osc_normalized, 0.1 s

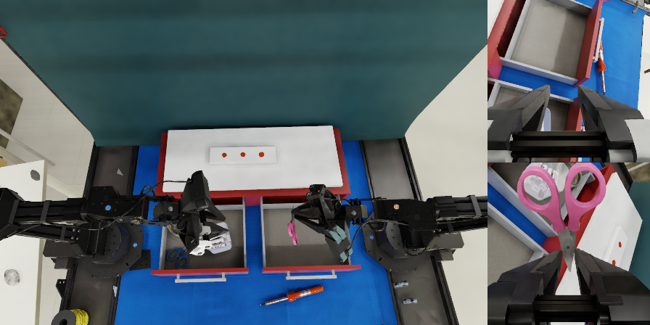R 26 -107 264, 11 80 -58, 61 41 68, 12. L -3 80 311, -2 -76 -65, -94 -21 27, 27. Camera -158 30 1012, 41 0 -91, -2 -100 0

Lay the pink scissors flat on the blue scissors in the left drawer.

[-0.012, 0.024, 0.053, 0.059, 0.092, -0.041, 1.00, 0.005, -0.036, 0.047, -0.061, -0.036, -0.009, 0.14]
